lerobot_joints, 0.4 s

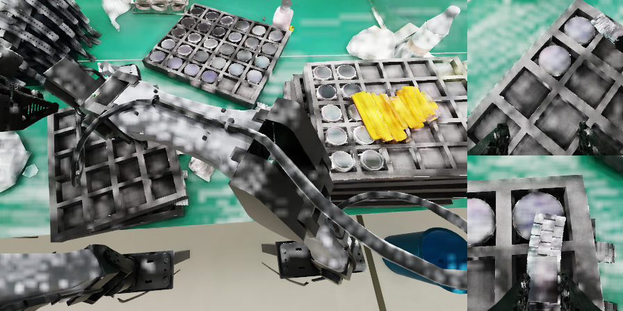R joints 58 128 112 -43 28 39, 362 187 115, 64 12 -76, 17 -99 -1, 23. L joints 37 93 84 -66 39 67, 334 349 196, 53 -40 -75, -59 -81 1, 48. Camera 51 -2 547, 38 -6 -92, -7 -100 3
{"right_j1.pos": 57.6, "right_j2.pos": 128.3, "right_j3.pos": 111.6, "right_j4.pos": -42.9, "right_j5.pos": 28.1, "right_j6.pos": 39.4, "right_grip.pos": 25, "left_j1.pos": 37.0, "left_j2.pos": 93.4, "left_j3.pos": 84.2, "left_j4.pos": -65.9, "left_j5.pos": 39.5, "left_j6.pos": 67.3, "left_grip.pos": 51}

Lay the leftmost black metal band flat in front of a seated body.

{"right_j1.pos": 57.6, "right_j2.pos": 129.7, "right_j3.pos": 111.5, "right_j4.pos": -42.0, "right_j5.pos": 27.9, "right_j6.pos": 39.5, "right_grip.pos": 19, "left_j1.pos": 37.0, "left_j2.pos": 93.4, "left_j3.pos": 84.2, "left_j4.pos": -65.9, "left_j5.pos": 39.5, "left_j6.pos": 67.3, "left_grip.pos": 51}
